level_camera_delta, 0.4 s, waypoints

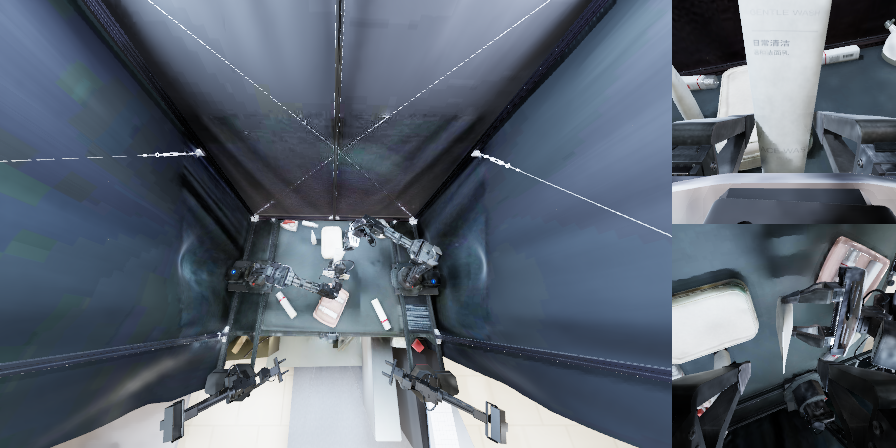R 71 990 358, -39 88 -28, -11 -35 -93, 60. L 30 1119 307, 10 34 93, 98 12 -15, 45. Camera 1254, 2 90 44, 100 -2 0

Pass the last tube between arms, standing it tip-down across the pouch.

R500500499500501499501 L501493501499499499455
